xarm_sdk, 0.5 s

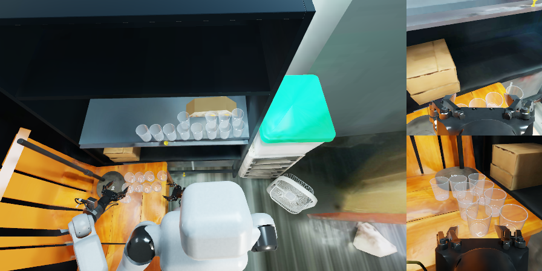R 281 231 77, 31 81 -50, 93 -36 0, 67. L 297 440 250, 74 -33 -58, -39 -92 1, 88. Camera -3 -12 1447, 43 -1 -90, -6 -100 -1
right.set_servo_cartesian([281.0, 231.2, 77.4, 179.8, -60.0, 69.2])
right.set_gripper_position(649)
left.set_servo_cartesian([297.4, 439.8, 250.3, 178.9, -54.2, -22.3])
left.set_gripper_position(850)

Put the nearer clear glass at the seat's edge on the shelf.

right.set_servo_cartesian([303.0, 271.2, 44.6, 180.7, -60.2, 63.3])
right.set_gripper_position(652)
